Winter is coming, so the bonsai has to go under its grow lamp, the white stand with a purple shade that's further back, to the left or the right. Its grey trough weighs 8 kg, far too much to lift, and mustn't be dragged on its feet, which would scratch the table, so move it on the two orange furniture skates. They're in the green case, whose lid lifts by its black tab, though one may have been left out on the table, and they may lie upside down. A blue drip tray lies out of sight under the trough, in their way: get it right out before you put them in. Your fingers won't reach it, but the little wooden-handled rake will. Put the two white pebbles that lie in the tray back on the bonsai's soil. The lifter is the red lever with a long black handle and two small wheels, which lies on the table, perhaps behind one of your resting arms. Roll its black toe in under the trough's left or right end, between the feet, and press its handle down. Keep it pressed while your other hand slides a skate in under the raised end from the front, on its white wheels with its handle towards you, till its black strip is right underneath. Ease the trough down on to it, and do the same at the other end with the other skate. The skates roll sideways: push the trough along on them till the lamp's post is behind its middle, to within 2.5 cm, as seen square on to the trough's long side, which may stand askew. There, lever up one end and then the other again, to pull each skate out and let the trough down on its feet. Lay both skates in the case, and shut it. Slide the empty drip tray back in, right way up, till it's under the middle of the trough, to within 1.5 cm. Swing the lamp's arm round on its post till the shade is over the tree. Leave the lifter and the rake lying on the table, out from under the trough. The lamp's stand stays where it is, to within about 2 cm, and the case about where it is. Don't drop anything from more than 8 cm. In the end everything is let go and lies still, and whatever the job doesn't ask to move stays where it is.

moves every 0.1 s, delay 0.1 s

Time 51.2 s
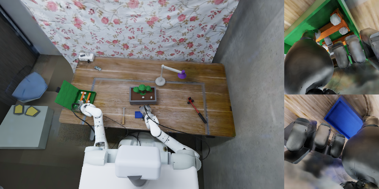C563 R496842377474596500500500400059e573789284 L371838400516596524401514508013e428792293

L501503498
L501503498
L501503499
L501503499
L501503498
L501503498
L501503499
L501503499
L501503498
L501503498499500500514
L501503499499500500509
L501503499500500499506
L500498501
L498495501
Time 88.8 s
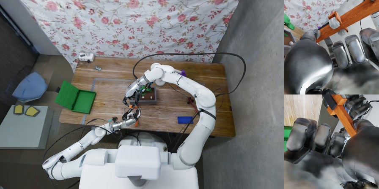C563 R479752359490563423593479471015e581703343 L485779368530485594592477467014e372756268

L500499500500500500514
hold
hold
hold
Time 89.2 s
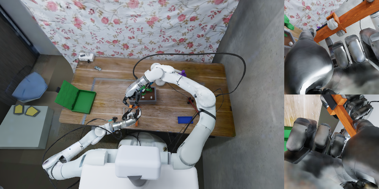C563 R480753359490563423593479471015e581704343 L485778368530484594592477467029e372756268

hold
L497503490
L495504483
L496506480
L498505488
L498504490
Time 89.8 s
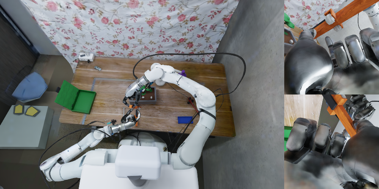C563 R479753359490563423593479471015e581704343 L483779363530484594592477467029e370753265

L497502490e502500487
L498502489e502500486
L498502491
L498501492
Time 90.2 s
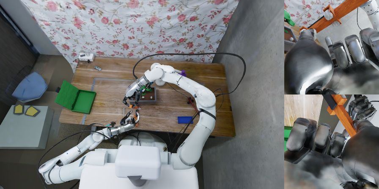C563 R479753359490563423593479471015e581704343 L482780359530485594592477467029e370752262

L498501492
L498502492
L499502493
L499502497e502502494
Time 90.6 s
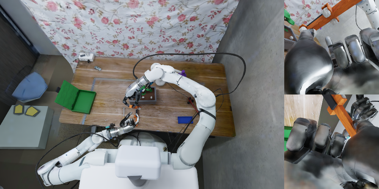C563 R479753359490563423593479471015e581704343 L481780356530485594592477467029e370751260

Le502503495
hold
hold
hold
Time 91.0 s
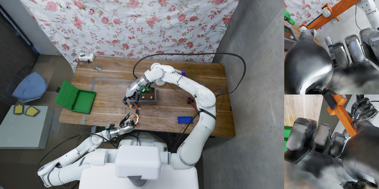C563 R479753359490563423593479471015e582704343 L481780356530485594592477467029e370751259

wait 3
R511509502504500499490 L502505504495498501500
R523519503508499499490 L504510508491496502500
R529522504509499500490 L506508509489495502500
R518513502505500500490 L504503505493497501500
R517515500505499500490 L504502505494497501500e502503499
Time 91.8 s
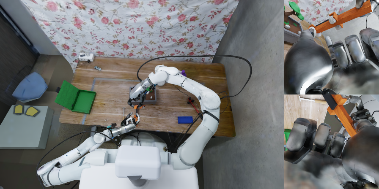C563 R488759360492571430593480470015e588704340 L482785359525498597594477475029e370751259

R522521501508498499490 L503508509491495501500e503506499
R527524501508498498490 L503506510490494500500
R517515500504499499490 L503500507495496500500
R516516499505499500490 L502502506494497501500
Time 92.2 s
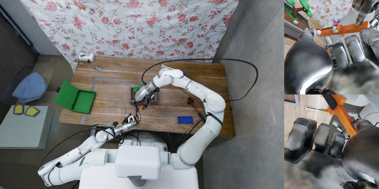C563 R496767360496578437594481470015e593705336 L483789361519510598596477484029e371752260

R520523499508498499490 L501507507490496501500
R525526498509497499490 L501506508490496502500
R514515498505498500490 L501500506495497501500
R513517497506498500490 L500501506495498501500e502505505
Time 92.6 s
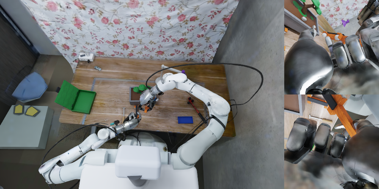C563 R505776360500584446594482471015e599708331 L483793363513524596597478493029e371753263

R516525498510497499490e515514487 L498507506490497501500
R520529496510497499490e518517484 L496505509489496501500
R510517496505498500490 L498498508495498501500
R507519495506497500490 L495500507495498501500
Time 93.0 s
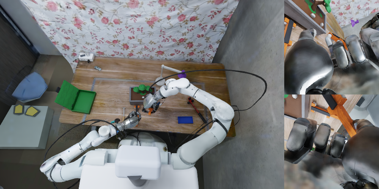C563 R511785360504590457595483473015e604712326 L482797365508537592598480500029e371754266

R509528496511495500490 L492507505489497502500
R510531493510496500490 L490506507489497502500
R505531490510495500490 L487503508490498502500
R501533491512494500490 L483507507488499502500
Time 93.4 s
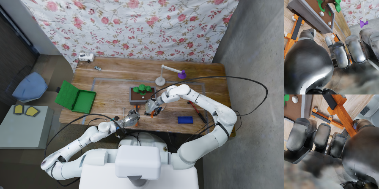C563 R515794359507595469596484476015e608715322 L480800366504550587598482505029e371755269

R499529489509495501490 L482507508490499503500
R497530489509495501490 L479506507489499502500
R496533491512494501490 L476509504487499502500e498495512
R495528489509495501490 L477507506490499502500e499499510
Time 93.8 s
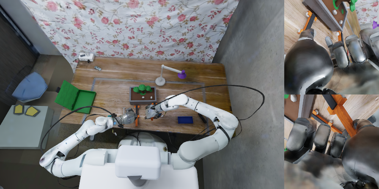C563 R516809358511599489597487481015e611722316 L472805365502567574599487509029e370751276

R493529489509495502490 L476506505489500501500
R492534493513494502490 L472508502486501501500
R494528489508496501490e503521488 L474506505490500502500
R494529489508496502490e503522486 L486501507497500502500e502506506
